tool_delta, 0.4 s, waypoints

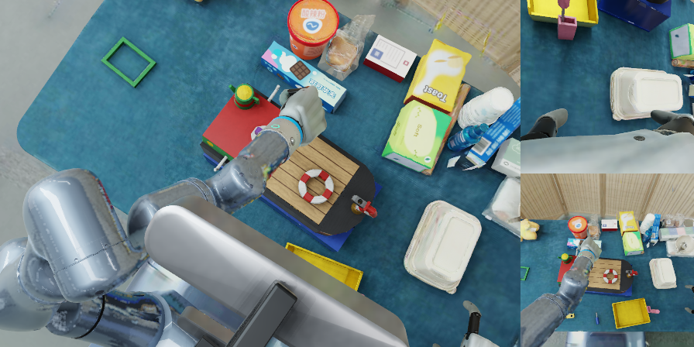R 375 934 -147, -20 83 52, 43 -40 81, 97, tips -21 77 139, -27 160 136, -31 81 85, -49 78 81, -63 79 64. L 33 824 224, -38 92 -14, 78 40 49, 67, tips 21 86 132, 36 142 137, 29 80 71, 47 78 67, 63 84 55. Camera 1083, 0 99 17, 100 0 0

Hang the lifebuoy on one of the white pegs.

L427513509513483519517t501496503i500504500
